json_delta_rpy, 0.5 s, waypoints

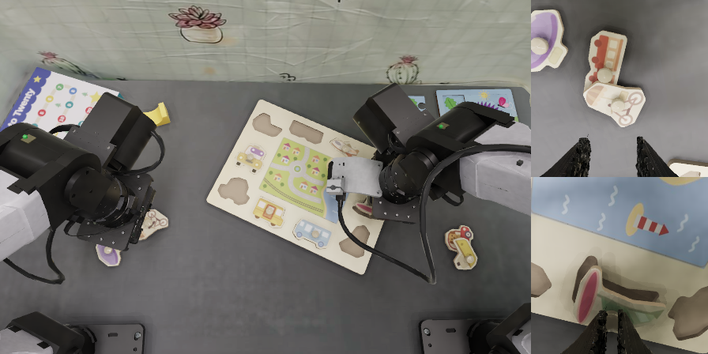R 222 -161 33, 0 0 -100, 99 -14 0, 10. L 187 217 70, 0 -1 -100, 96 -27 0, 31. Camera 82 33 627, 29 -2 -96, -1 -100 1

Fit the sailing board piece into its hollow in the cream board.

{"right": {"position": {"x": -0.3, "y": 4.1, "z": -1.0}, "rotation": {"roll": 0.0, "pitch": -0.6, "yaw": 1.8}, "grip": 0.00}, "left": {"position": {"x": 2.8, "y": -0.5, "z": -14.6}, "rotation": {"roll": 2.0, "pitch": 2.8, "yaw": -0.3}, "grip": 0.34}}
